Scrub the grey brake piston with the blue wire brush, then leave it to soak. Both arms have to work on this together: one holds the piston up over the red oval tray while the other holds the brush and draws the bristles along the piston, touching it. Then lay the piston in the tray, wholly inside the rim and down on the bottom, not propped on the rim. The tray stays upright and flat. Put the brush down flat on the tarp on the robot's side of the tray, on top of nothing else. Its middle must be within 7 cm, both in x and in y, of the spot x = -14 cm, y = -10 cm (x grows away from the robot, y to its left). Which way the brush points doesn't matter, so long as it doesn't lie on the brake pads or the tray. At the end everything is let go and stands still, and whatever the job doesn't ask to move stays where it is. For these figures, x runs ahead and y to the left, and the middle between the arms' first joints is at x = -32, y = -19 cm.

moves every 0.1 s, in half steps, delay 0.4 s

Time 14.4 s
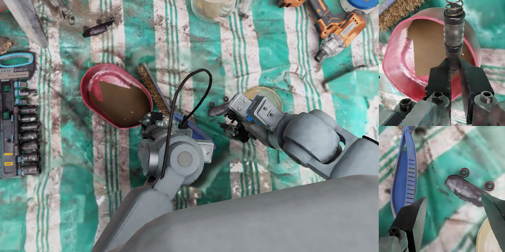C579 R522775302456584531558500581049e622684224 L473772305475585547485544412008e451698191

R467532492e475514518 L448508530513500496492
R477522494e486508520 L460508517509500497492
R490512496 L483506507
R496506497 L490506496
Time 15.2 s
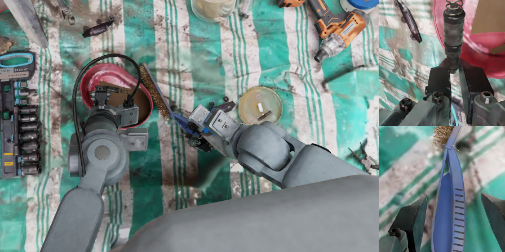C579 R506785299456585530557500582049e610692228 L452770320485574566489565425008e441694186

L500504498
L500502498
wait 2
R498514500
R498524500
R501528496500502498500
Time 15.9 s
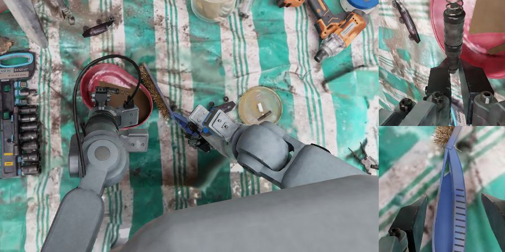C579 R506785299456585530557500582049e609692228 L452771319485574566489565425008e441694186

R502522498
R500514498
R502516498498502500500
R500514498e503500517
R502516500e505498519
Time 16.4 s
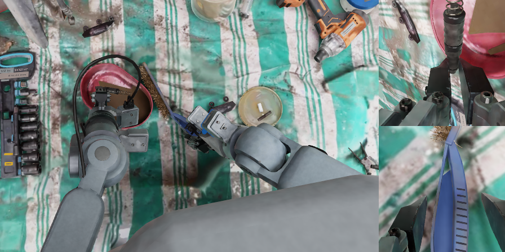C579 R505789299457585531558500581049e608693228 L452771319485574566489565425008e441694186

R506516503
R506514499
R502506498500500498460
R500502500500500498460
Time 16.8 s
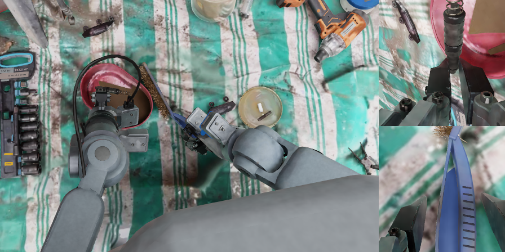C579 R505792299457585531559501581049e607693229 L452771319485574566489565425008e441694185

R500500500500500500463
R502500500500500500469
R502500500500500500469
R502500500500500500469
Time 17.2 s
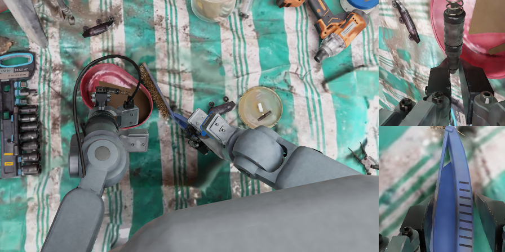C579 R505794299457585531559500581032e607693230 L452771319485574566489565425008e441694185

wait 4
R509468506502498498490
R516436511
R510406526509484493490
R502394533517472487490
R494394544522462481490
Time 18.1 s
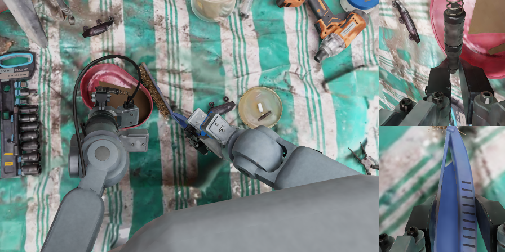C579 R507792299458585531559500581032e610692233 L452771319485574566489565425008e441694185

R502404547527452474490e534358772
R500424545529450473490e487358727
R500436547529452473490
R499454540527454472490
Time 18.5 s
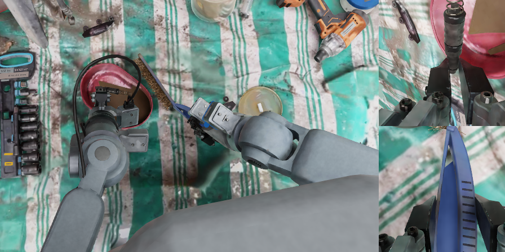C579 R509774305460586531546489588032e618680253 L452771319485574566489565425008e441694185

R493462539527454474490e419378626
R495468540525454474490e410380606
R498470544527454472490
R499474538523460476490
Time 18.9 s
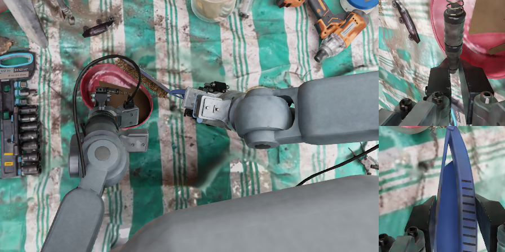C579 R509761313466587535511467594032e614654293 L452771319485574566489565425008e441694185

R499480530518466479490
R500484524515476486490
R499488520512482490490
R503496509505492495490e461466514
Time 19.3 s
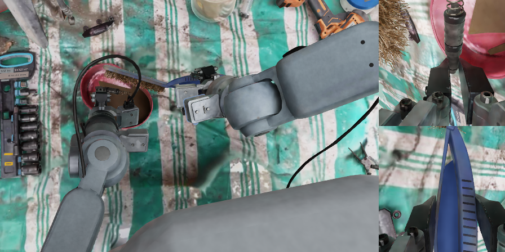C579 R507756320470587540475453585033e599635311 L452771319485574566489565425008e441694185

R499496506e474478510
R501498506
hold
hold
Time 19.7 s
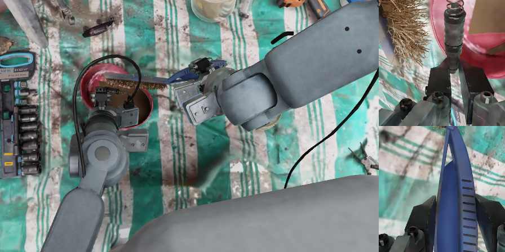C579 R507754324471586542462450577033e590625316 L452771319485574566489565425008e441694185

hold
R496512499
R492526497
R490528490e456504507
R488518490e448494509
R513504494
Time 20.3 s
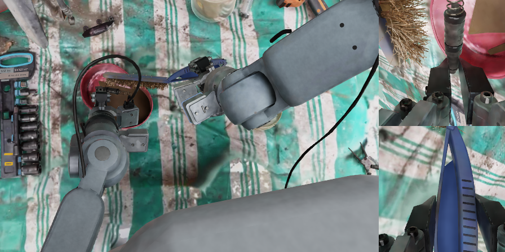C579 R507754324471586542461449577033e586624317 L452771319485574566489565425008e441694185

R543498489
R541498489e495472503
R522498490e473472505
R484500499
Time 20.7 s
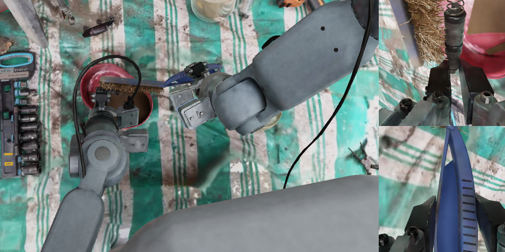C579 R506758323470586543461449577033e581623318 L452771319485574565489564424008e441694185

R462506506
R461506503
R480504500e463494502
R516502493e484484501
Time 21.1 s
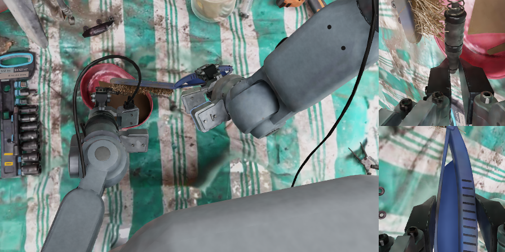C579 R511757322471586543462449577033e578620318 L452771319485574565489565424008e441694185

R541496489
R541500487
R524500490
R486502498
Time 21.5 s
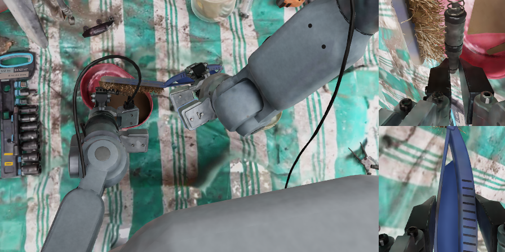C579 R506758323470585543462448577033e574620318 L452771319485574565489565424008e441694185

R463506504e461502501
R463506504e459502501
R478502500
R513500494
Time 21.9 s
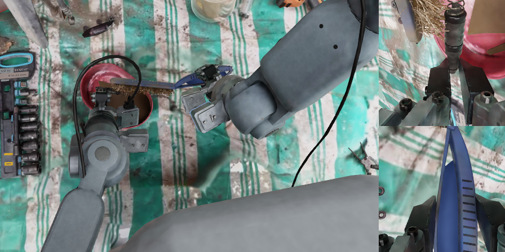C579 R511758322471586543461449577033e574618319 L452771319485574565489565424008e441694185

R537498488
R539498486
R524500490
R488502498
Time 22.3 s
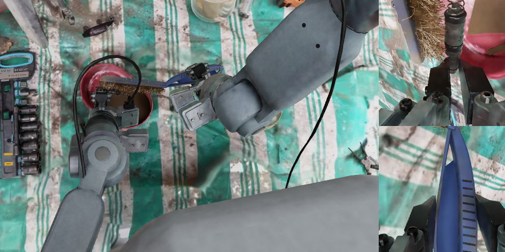C579 R506758322471586543461449577033e571618319 L452771319485574566489565424008e441694185

R463506504
R461504503
R478504500
R516502493
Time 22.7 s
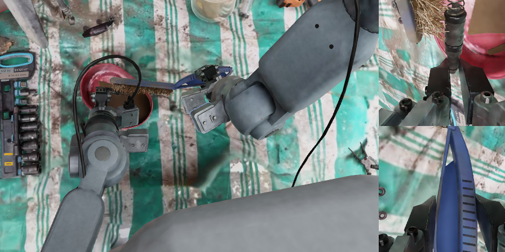C579 R511758322471586543461449577033e573618319 L452771319485574566489565424008e441694185

R541498487
R541500487
R524500490
R486502498
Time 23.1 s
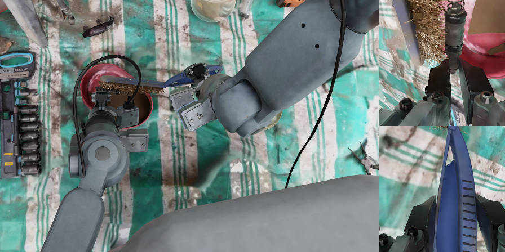C579 R506758322470585543461448576033e571619319 L452771319485574566489565424008e441694185

R463506502
R461506503
R478504500
R494504499
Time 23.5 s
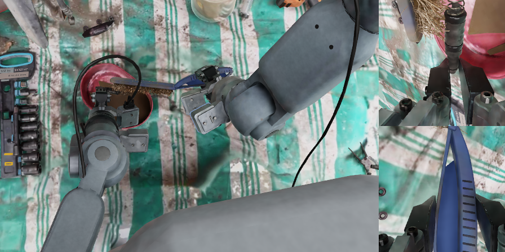C579 R511758321471586543461449577033e573618319 L452771319485574566489565424008e441694185

R499502496
R501502496
R501502496
R501502496
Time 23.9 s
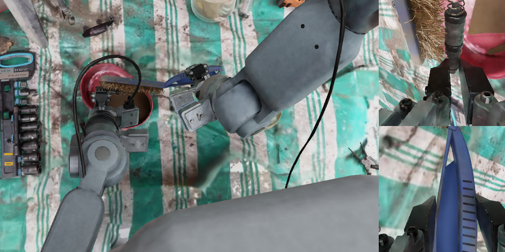C579 R505759322471586543461449577033e570619319 L452771319485574566489565425008e441694185

R501502496
R501502496
R501502496
R501502496
R501502496
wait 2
R517500493
R537498488
R555496485
R559494486
R561494486
R559492486
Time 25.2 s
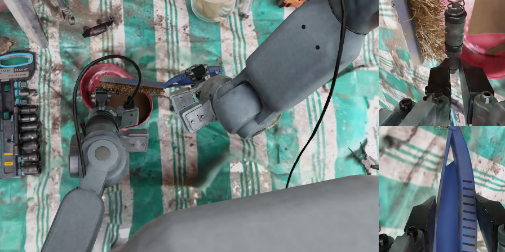C579 R508759321471586543461449577033e572619319 L452771319485574565489565424008e441694185

R580488485 L502508500491504505492
R601484481e548466494 L502516498482508509492
R593496455489502502490e546474492 L504518501480510511492
R567510429481500505490 L502522498480508511492
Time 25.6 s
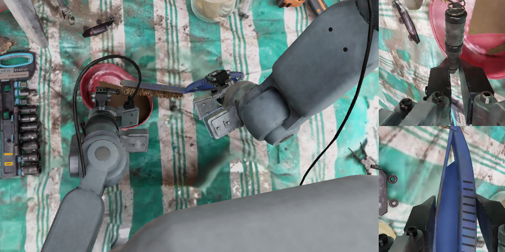C579 R520758318471586542461449577033e579616318 L452771319485574566489565425008e440694187

R538522411474500508490 L504522499480508511492
R521530404470500511490 L506522499480510513492
R501534401467500513490e532534491 L506522499480510513492
R492538405468500511490e530542491 L504526499478508510492
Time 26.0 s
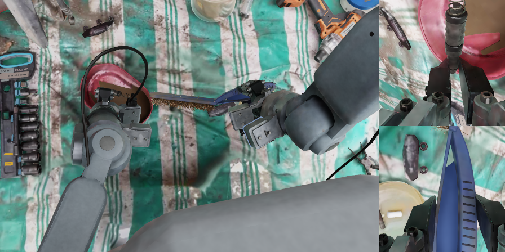C579 R536758308469588535462454580033e588614317 L453774319483581556481553418008e439695193

R463538418470500511490 L504528499478508510492
R444540427472500511490 L502530498480510511492
R421538443474500512490 L503534496484508509492
R413536454474500510490 L501534496486506508492
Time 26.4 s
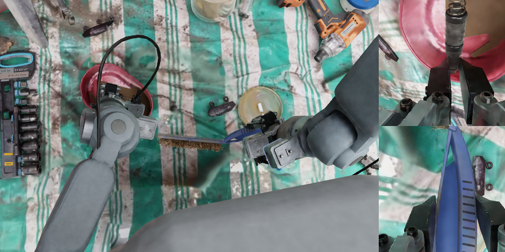C579 R537765285462592513463473589033e592619316 L454778319479587545472538412008e440697202

R404540469478500510490e477562492 L501536494489504504492e495498530
R406546471478500510490e480572486 L499534496e492498521
R432558484484502507490 L495534495
R455566500493502505490 L495532493
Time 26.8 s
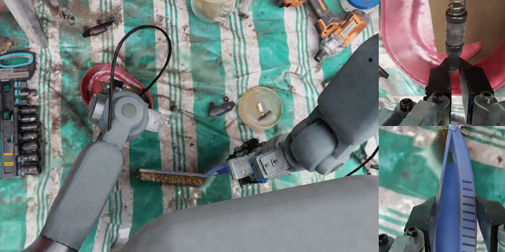C579 R524773270456589492464491593033e588631315 L455784319476590536464527410008e441698209

R484570509 L499526494
R494568513e504558474 L499518494
R500546514e516540480 L499514494
R502526514 L501512496e488496510
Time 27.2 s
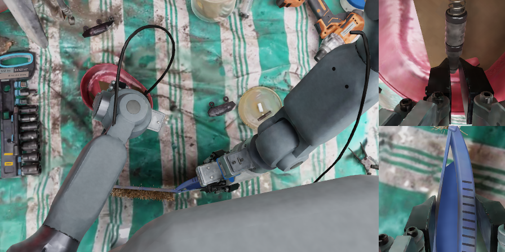C579 R510784263451585480464501593033e584643312 L454789320475590535464525410008e441698213

R500508514 L501508496e488496510
R498502512 L494504497
R498500510 L497504495
R498500510 L497504495
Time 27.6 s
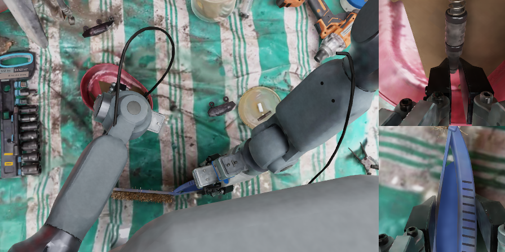C579 R509793263451585480464501593033e583652309 L455792319476591535464525410008e441698213

R498500510 L497504495
R498500510 L497504495
R499500506 L497504495
R499498504 L497502495
R499498504 L499502496
hold
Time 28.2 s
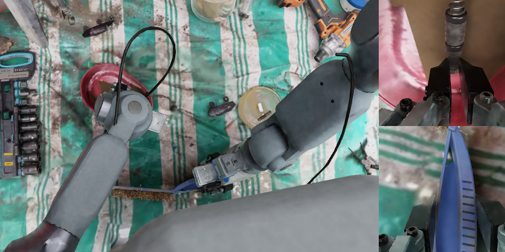C579 R509794264451585481465501594033e583653309 L455792319475590535464525410008e440698214

hold
hold
hold
hold
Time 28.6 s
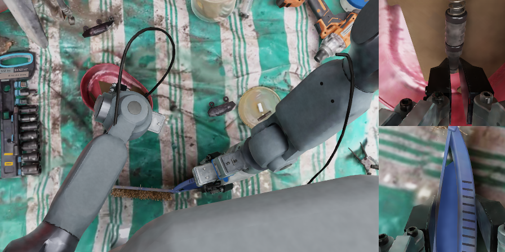C579 R509793265451585481465501594033e583652309 L454792319475590535464524410008e440698214

hold
hold
R500500500500500500520 L500500500500500500514
R500500500500500500520 L500500500500500500514
R500500500500500500517 L500500500500500500511
R500502500500500500506
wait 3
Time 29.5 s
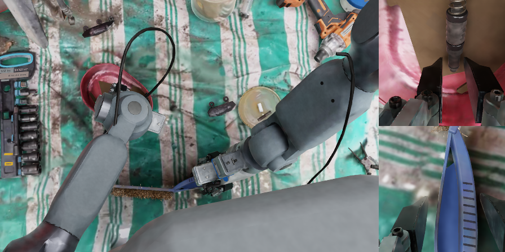C579 R509793265451585481465501594051e583652309 L454792319475590535464524410020e440697214

R500470500 L503470494
R500440500 L508442489
R500418500500500500507 L521416483502500500511
R501412494500500500507e543442512 L529406475502500500511
R501444492500498500505e534468504 L525440486504502499508
R497480493 L512478500
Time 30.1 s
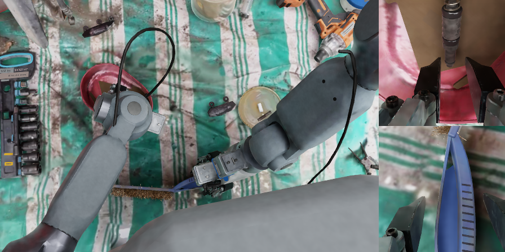C579 R509788265451585481465500594051e585649310 L455787317475591533464523410021e438697213

R499498496
hold
hold
hold
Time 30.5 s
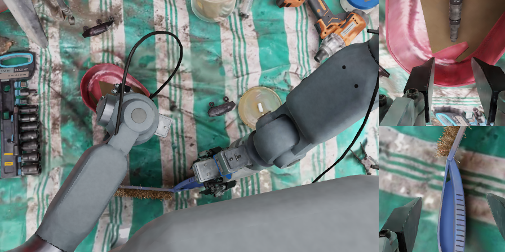C579 R509777265451585481464500593058e590641312 L459776314475590535464524410031e436696209

hold
hold
hold
hold
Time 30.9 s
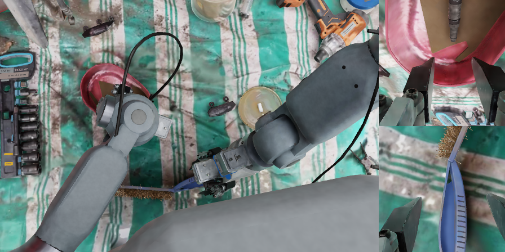C579 R509777265451585481464500593058e590641312 L458775314475590535464524410031e436696209

hold
hold
hold
hold
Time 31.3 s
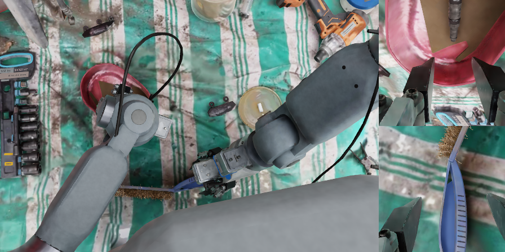C579 R509777265451585481464500593058e590641312 L458775314475590535464525410031e436696209

hold
hold
hold
hold
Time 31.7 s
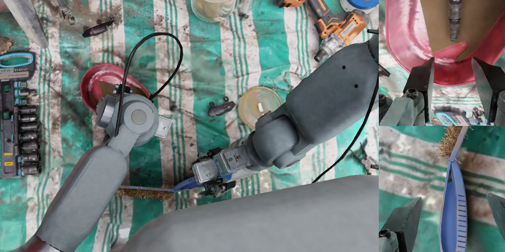C579 R509777265451585481464500593058e590641312 L458775314475590535464525410031e436696209

done
